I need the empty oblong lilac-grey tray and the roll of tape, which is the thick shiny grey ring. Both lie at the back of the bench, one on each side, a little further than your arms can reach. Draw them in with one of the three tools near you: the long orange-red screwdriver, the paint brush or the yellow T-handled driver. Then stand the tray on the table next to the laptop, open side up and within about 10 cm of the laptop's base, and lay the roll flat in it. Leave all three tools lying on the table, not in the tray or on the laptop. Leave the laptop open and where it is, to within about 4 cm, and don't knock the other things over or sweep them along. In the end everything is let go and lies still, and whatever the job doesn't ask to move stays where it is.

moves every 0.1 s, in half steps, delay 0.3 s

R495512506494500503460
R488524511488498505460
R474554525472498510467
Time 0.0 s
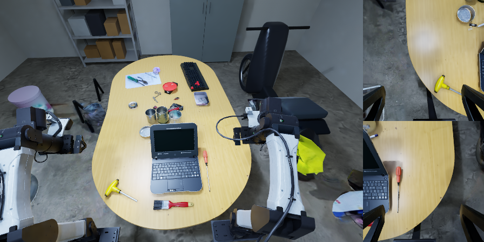C548 R569643352496589546600501506099 L391641340496588548600501506098

R459580536458496513487
R443606545447494514493
R433618547441496514500
R429620546443498513500
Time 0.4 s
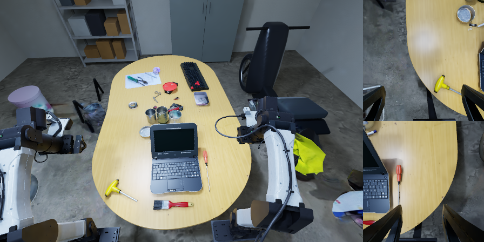C548 R567650355493593536600505507047 L391641340496588548600501506098

R427620545447500511500
R427616542452502508500
R427614539456502506500
R432602533465502506500
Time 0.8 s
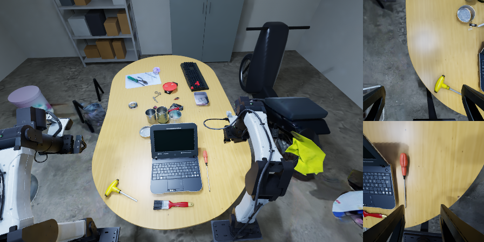C548 R557673366487599505599512509047 L391641340496588548600501506098

R438592530471502506500
R453568519478504504500
R463548515483502504500
R473524503489502503500
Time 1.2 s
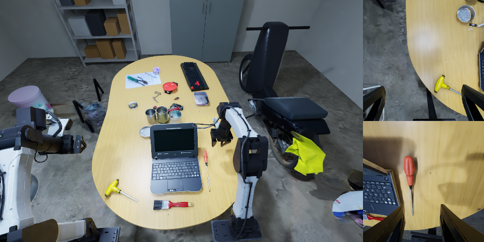C548 R546692372486598484599515507047 L391641340496588548600501506098

R481510497492502503500
R487500494492502503500
R488498492493502502500
R490500491492500503500
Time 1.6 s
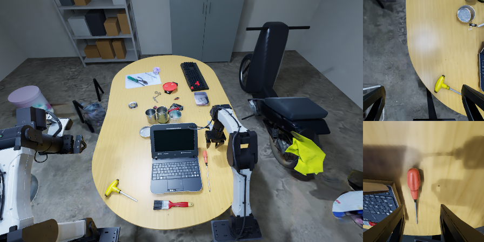C548 R543699375486597481599515506047 L391641340496588548600501506098

R491502486490500502500
R491502486492500503500
R494500486492500503500
R495500488493500502500
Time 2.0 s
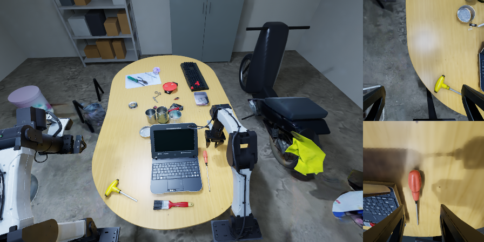C548 R542699376486597481599516505047 L391641340496588548600501506098

R498498490
R500500494
hold
hold
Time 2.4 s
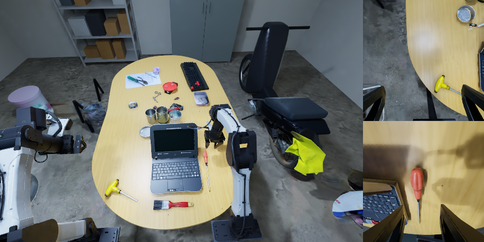C548 R542699375484596478598517505047 L391641340496588548600501506098

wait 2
R496508504
R493516507
R486534509503502500500
R481552512
R479568508
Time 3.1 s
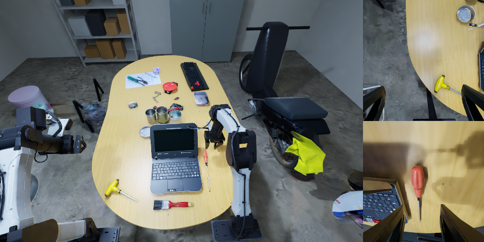C548 R541699374484596477598517505047 L391641340496588548600501506098

R479578505
R485572502
R489562501
R493542502504500501500
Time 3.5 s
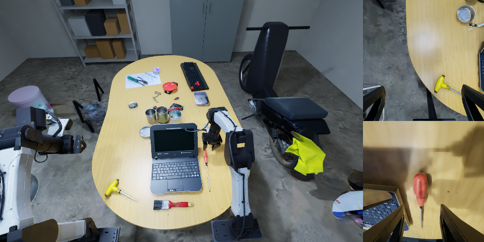C548 R538707374485596477598517504047 L391641340496588548600501506098

R496530504
R497520506
R499516501
R500514497500500500460
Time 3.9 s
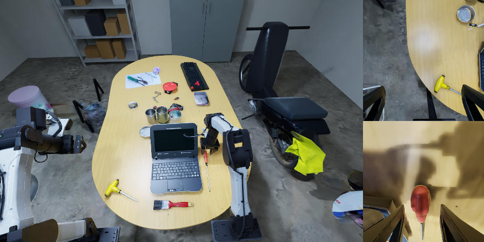C548 R537714374485596477598517504047 L391641340496588548600501506098

R501512496499500499460
R500512494499500499474
R501512496499500499478
R501512496499500499478
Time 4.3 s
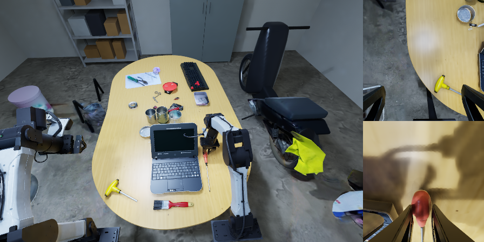C548 R537714374484596478598517504024 L391641340496588548600501506098

R501512496499500499478
R507506493
R512498492496498499490
R525476496499498499490
R538454499503500497490
R545416519517502496490
R552382544534506495490
R542342579561508495490
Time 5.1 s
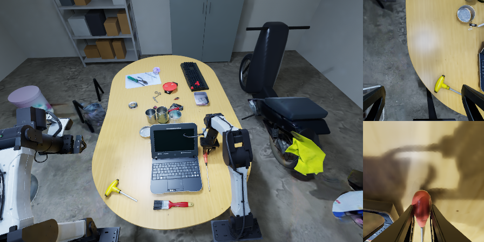C548 R537714374484596477598517505024 L391641340496588548600501506098

R531314600583508494490
R522304616596508495490
R518308629603510496490
R517318639607510495490
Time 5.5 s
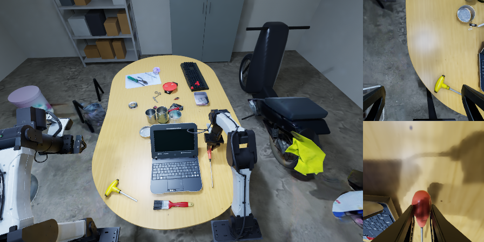C548 R543701380485599494599515504024 L391641340496588548600501506098

R516322646610508494490
R515326648614508493490
R513320647616508491490
R510320635614508490490
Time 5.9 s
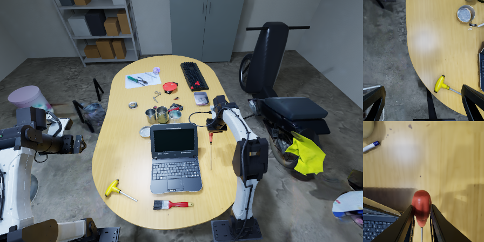C548 R544680397487592537599511507024 L391641340496588548600501506098

R505312626616508488490
R504320598606508490490
R504322576599508492490
R507334552583508494490
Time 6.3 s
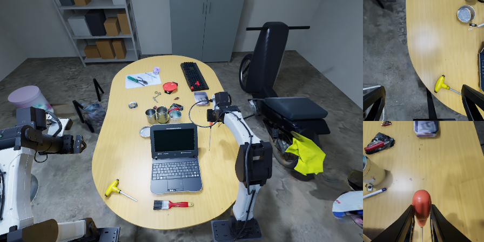C548 R544670414492570571600504508024 L391641340496588548600501506098

R509344535571508496490
R511358521556506497490
R509368511547506499490
R510378507538504499490
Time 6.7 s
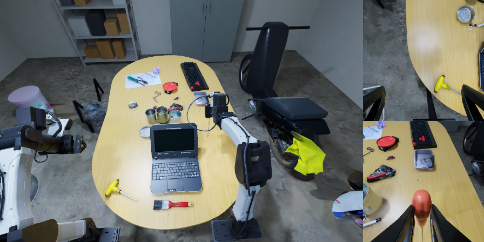C548 R543665422494552585600499507024 L391641340496588548600501506098

R510386501535504500490
R510392501533504500490
R508398500531504501490
R506424503523502502490
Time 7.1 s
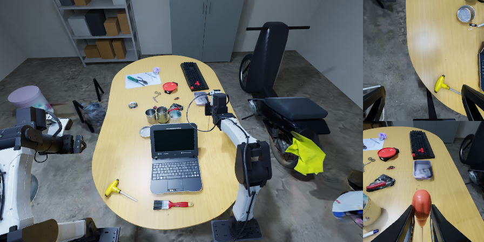C548 R543660424495544590600497506024 L391641340496588548600501506098

R502460504514502502490
R502492507
R500506506
R499510504
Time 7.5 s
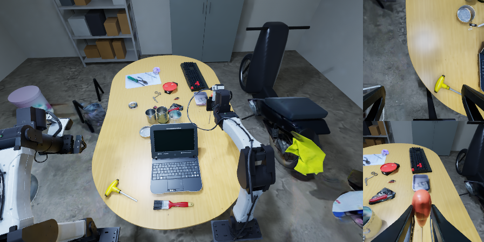C548 R544647424497531595600497505024 L391641340496588548600501506098

R499510504
R499510504
R499510504
R499510504
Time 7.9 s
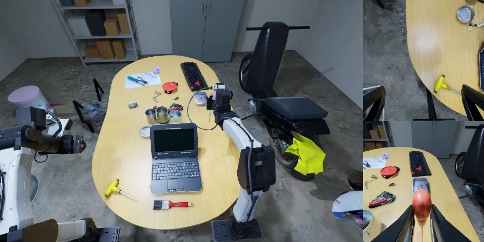C548 R545646424497530595600497504024 L391641340496588548600501506098

R499510504
R499510504
R500508503
R499506501
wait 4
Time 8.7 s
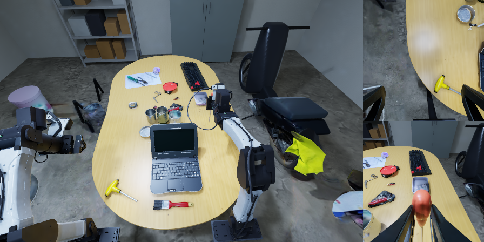C548 R544647425497531595600497504024 L391641340496588548600501506098

hold
R500518494487498499490
R498532490479498500490
R500556476459496498490
R505578462442496499490
R517598437423498498490
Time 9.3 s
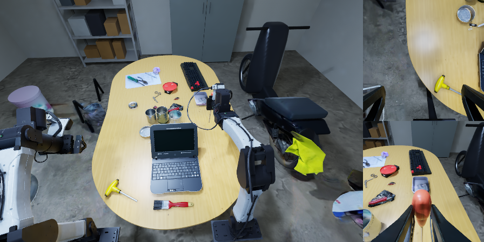C548 R544648425497534594600496504024 L391641340496588548600501506098

R528610415411500500490
R538624392401502499490
R553634375395506500490
R553648364392506500490
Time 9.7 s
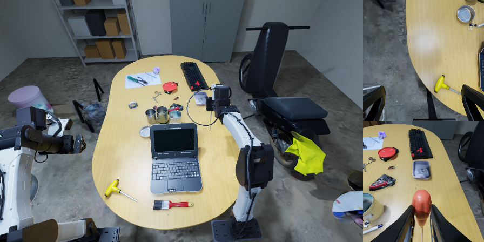C548 R544653421497553585600497506024 L391641340496588548600501506098

R545654357390506500490
R531660361389502497490
R521658363389498497490
R512654373399494498490
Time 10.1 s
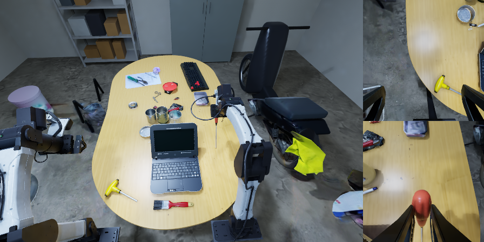C548 R551668409499584555600498504023 L391641340496588548600501506098

R507646382408492498490
R505624402428492499490
R502604423446492500490
R501574439463494502490
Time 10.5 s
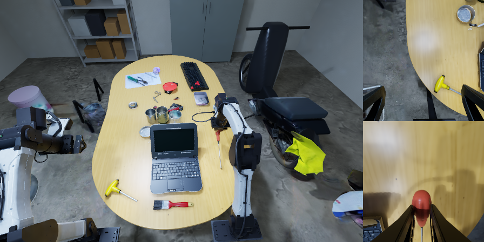C548 R554695394502600506600498505023 L391641340496588548600501506098

R501558445472496501490
R502544453476496503490
R501536457479498502490
R501528460482498502530
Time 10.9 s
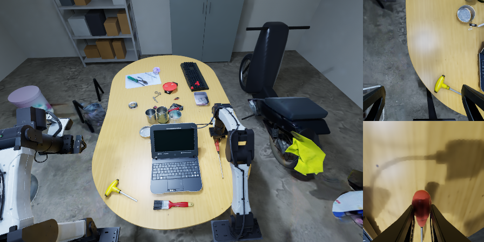C548 R554707389503600491600498507023 L391641340496588548600501506098

R501524460482498502530
R502522462482498502525
R504518460482498502500
R502518459480498501500
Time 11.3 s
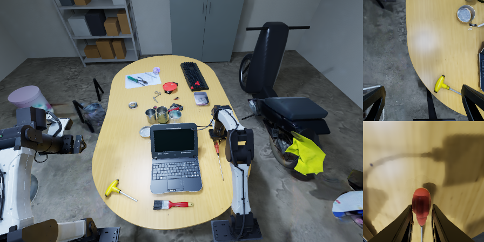C548 R554710389503599489600498508051 L391641340496588548600501506098

R502518456479498502500
R502516462482498502500
R501516469486498501500
R500516479492498500500
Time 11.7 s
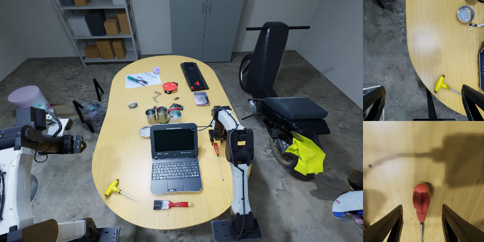C548 R554711387503599488600498508052 L391641340496588548600501506098

R501516487
R501514496
R501510501
R500504506
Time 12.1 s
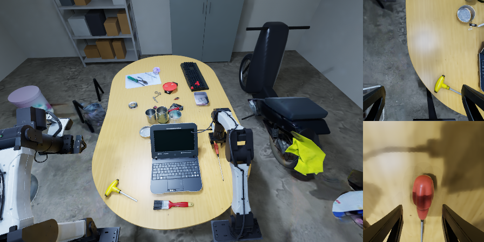C548 R554713383503598481600499509052 L391641340496588548600501506098

R499502507
R500496508
R499494510
R500494508
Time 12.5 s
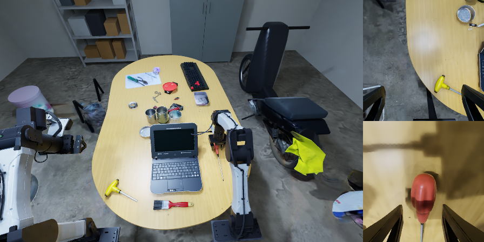C548 R554715382503598480600499510052 L391641340496588548600501506098

R500494508
R500494508
R500494506
R500494506
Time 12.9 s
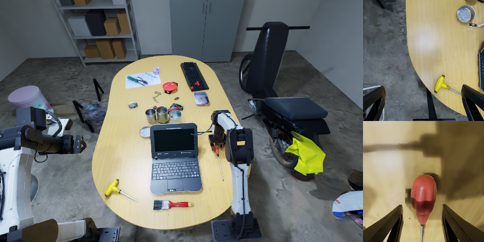C548 R554716382503598480600499510052 L391641340496588548600501506098

R500494503
R500494503
R500494503
R500494503
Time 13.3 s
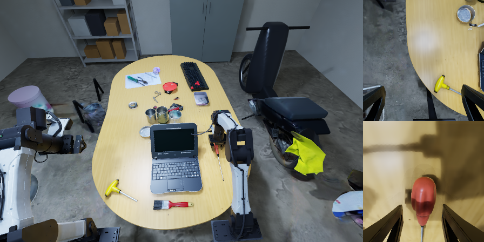C548 R554716383503598481600499510052 L391641340496588548600501506098

R500494503
R500494503
R500494503
R500494503
R500494503
R501494501
R501496501
R501496501
R501496501
R501496501
R501496501
R500496500
R500496503499502501500
R500498506
R499504513497504500500
R499516513493504499500
R498528511490506499500
R499546507484506499500
R500554494482506500500
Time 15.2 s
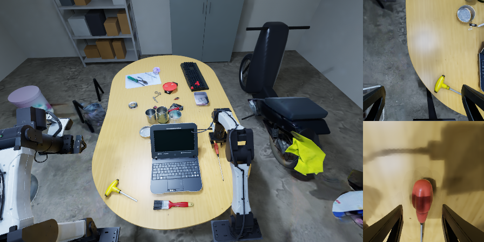C548 R554711387502599487600499509052 L391641340496588548600501506098

R501552487482504500500
R500542482483504498500
R501538484486504498500
R499538486487502499460
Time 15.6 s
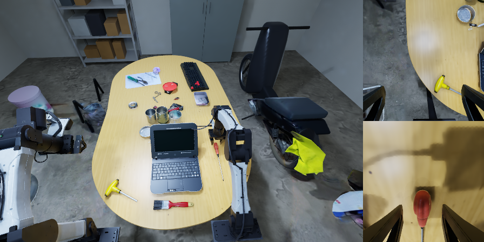C548 R554712390501599486600500508052 L391641340496588548600501506098

R499542486486502498460
R499536486487502499467
R499534483487502499486
R499536480487500499500
